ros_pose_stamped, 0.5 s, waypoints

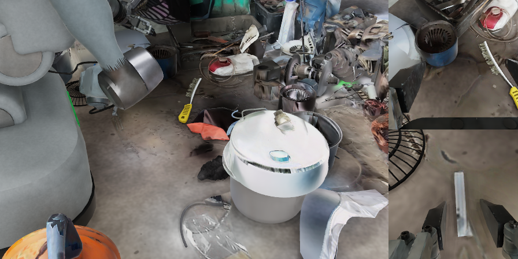R 198 254 13, 26 63 -73, 93 -38 0, 39. L 320 290 243, 61 43 -66, 58 -81 0, 86. Camera -50 -1047 904, 30 74 -60, 93 -37 0
right_pose: {position: {x: 0.1980, y: 0.2540, z: 0.0130}, orientation: {x: -0.772, y: -0.520, z: -0.305, w: 0.203}}
right_gripper: {position: 0.0392}
left_pose: {position: {x: 0.3199, y: 0.2900, z: 0.2430}, orientation: {x: -0.869, y: -0.277, z: -0.390, w: 0.125}}
left_gripper: {position: 0.0858}

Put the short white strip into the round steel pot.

right_pose: {position: {x: 0.1955, y: 0.2558, z: 0.0111}, orientation: {x: -0.774, y: -0.518, z: -0.303, w: 0.201}}
right_gripper: {position: 0.0000}
left_pose: {position: {x: 0.3197, y: 0.2901, z: 0.2428}, orientation: {x: -0.869, y: -0.278, z: -0.390, w: 0.124}}
left_gripper: {position: 0.0864}
